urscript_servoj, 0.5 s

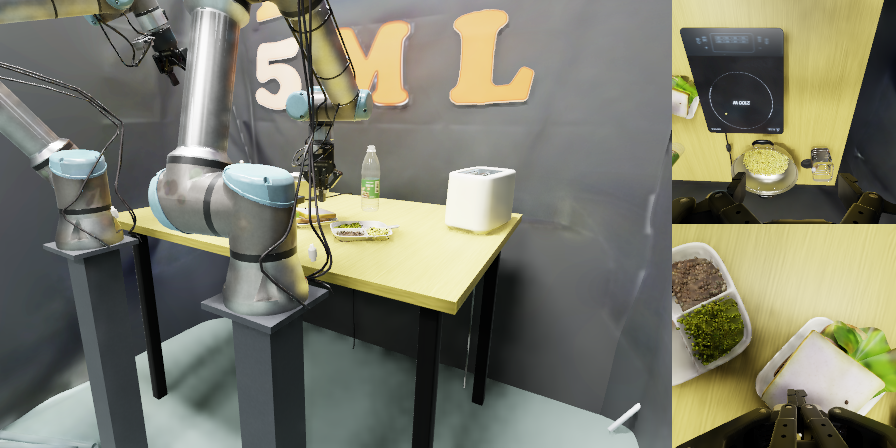R joints 100 -74 110 -126 -90 -4, 504 -79 81, 0 0 -100, -24 97 0, 3. L joints 73 -126 111 -104 -83 -16, 381 361 424, 49 -2 -87, -1 100 -3, 88. Camera -479 -763 311, 81 52 -25, 54 -84 0
servoj([1.7451, -1.2877, 1.9130, -2.1946, -1.5716, -0.0650]) # right
rq_move(247) # right
servoj([1.2688, -2.1916, 1.9401, -1.8155, -1.4450, -0.2834]) # left
rq_move(0) # left

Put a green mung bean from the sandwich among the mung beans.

servoj([1.6499, -1.3222, 2.0165, -2.2620, -1.5720, -0.1605]) # right
rq_move(255) # right
